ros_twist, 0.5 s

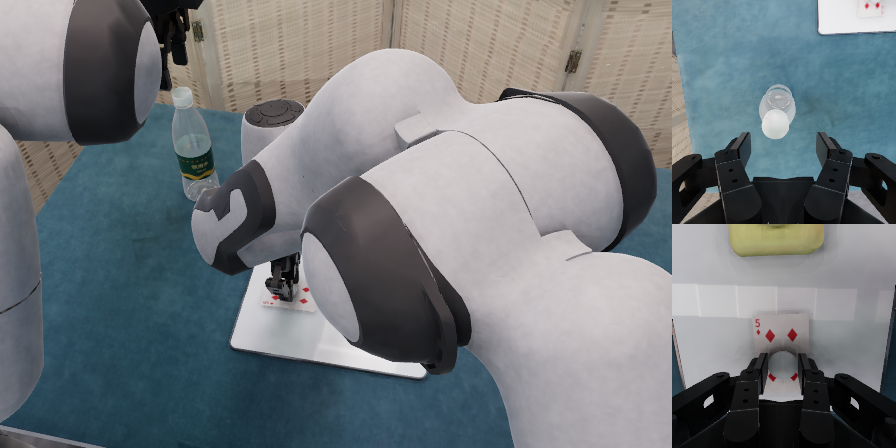R 477 162 38, 0 0 -100, -100 -3 0, 27. L 656 384 268, -1 0 -100, -100 -3 1, 58. Camera -104 -54 851, 65 16 -74, 24 -97 0

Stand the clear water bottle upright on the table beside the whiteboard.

right_twist: {linear: {x: 0.000, y: -0.001, z: 0.042}, angular: {x: 0.00, y: 0.00, z: 0.00}}
right_gripper: {position: 0.052}
left_twist: {linear: {x: 0.017, y: -0.005, z: -0.067}, angular: {x: 0.00, y: 0.00, z: 0.00}}
left_gripper: {position: 0.054}
